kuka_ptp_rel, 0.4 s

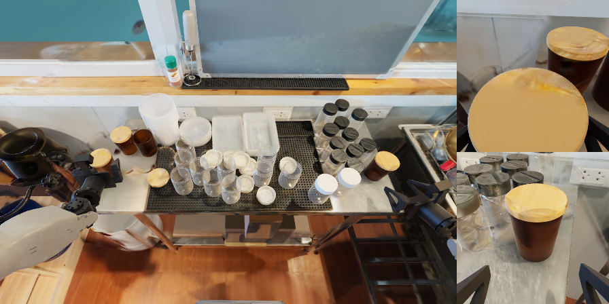R joints 32 -42 -13 99 -38 -1 20, 477 -477 68, 91 28 -31, 30 -96 1, 82. L joints 14 74 -57 -97 75 -23 -29, 560 490 62, 94 13 -30, 14 -99 0, 88. Torso joints -117. Base. Head 0 55. Camera 158 60 721, 57 1 -82, 1 -100 0

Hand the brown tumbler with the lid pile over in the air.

R: GRIP(89.8)
L: PTP_REL {A1 -0.01, A2 -0.01, A3 -0.01, A4 0.03, A5 0.04, A6 -0.03, A7 -0.07}
L: GRIP(47.5)
